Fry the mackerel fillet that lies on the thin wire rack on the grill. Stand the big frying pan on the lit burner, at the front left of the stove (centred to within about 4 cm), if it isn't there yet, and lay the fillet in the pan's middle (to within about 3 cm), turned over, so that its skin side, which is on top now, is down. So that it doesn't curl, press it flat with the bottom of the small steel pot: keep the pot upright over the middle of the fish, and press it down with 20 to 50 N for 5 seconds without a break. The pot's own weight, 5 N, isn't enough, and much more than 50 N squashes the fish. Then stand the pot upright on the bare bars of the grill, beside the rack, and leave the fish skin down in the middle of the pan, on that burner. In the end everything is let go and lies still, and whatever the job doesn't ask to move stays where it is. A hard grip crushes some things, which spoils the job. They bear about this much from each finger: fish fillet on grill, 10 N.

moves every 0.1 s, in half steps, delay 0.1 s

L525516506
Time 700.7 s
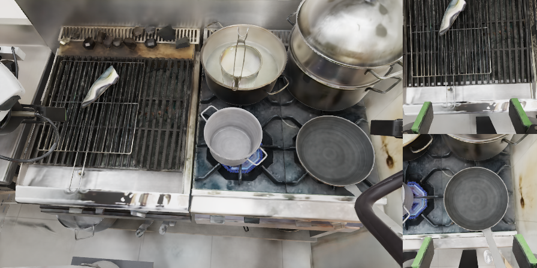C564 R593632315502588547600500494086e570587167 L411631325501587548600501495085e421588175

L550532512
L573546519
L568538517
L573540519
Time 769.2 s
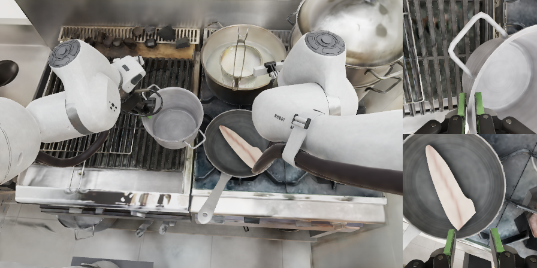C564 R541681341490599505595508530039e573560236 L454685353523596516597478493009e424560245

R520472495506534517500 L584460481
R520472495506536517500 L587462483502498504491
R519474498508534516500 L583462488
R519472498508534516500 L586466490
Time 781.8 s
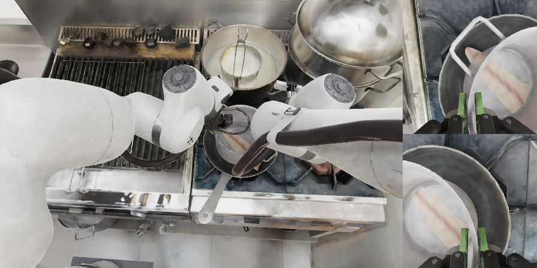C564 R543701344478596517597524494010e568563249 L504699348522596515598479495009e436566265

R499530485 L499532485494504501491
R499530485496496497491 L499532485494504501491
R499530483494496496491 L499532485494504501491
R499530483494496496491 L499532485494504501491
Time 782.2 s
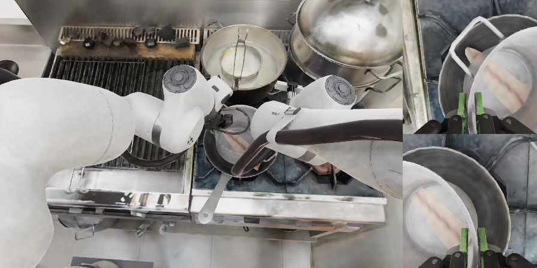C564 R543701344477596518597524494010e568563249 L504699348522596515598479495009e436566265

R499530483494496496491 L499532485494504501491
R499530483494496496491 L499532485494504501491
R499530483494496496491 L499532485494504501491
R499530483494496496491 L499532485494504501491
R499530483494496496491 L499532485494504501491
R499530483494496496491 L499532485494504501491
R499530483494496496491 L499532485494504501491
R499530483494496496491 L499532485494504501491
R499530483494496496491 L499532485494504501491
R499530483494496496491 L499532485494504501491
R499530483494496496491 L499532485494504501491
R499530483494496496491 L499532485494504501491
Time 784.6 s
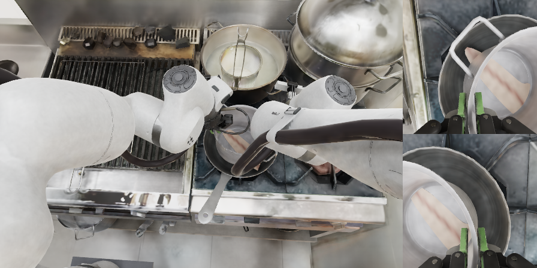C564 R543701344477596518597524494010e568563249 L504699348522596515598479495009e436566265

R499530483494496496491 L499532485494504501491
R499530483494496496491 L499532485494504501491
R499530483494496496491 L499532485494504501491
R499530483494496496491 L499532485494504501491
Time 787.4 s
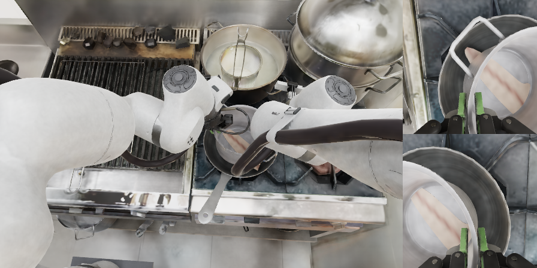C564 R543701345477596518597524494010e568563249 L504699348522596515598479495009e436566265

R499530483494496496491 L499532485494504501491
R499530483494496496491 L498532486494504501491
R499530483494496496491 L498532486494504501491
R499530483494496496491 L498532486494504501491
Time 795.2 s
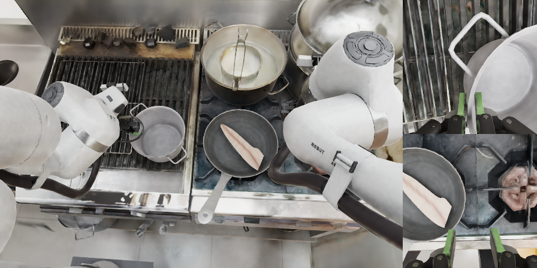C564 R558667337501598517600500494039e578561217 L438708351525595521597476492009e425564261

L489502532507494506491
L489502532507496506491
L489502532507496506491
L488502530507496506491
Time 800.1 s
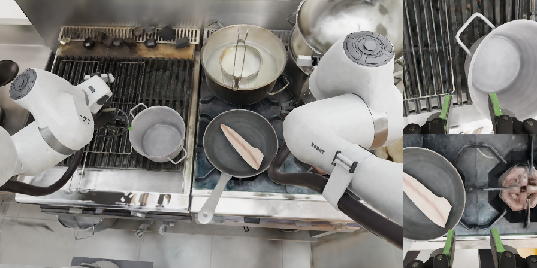C564 R558667337501598517600500494039e578561217 L433691347525594521597476491042e421560242

hold
hold
hold
hold
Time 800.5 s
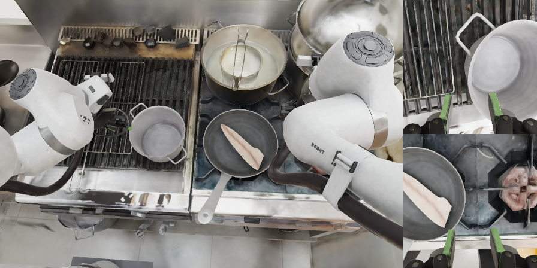C564 R558667337501598517600500494039e578561217 L433691347525594521597476491043e421560242

hold
hold
hold
hold
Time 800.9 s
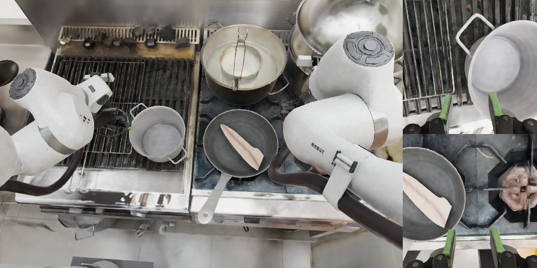C564 R558667337501598517600500494039e578561217 L433691347525594521597476491043e421560242

done
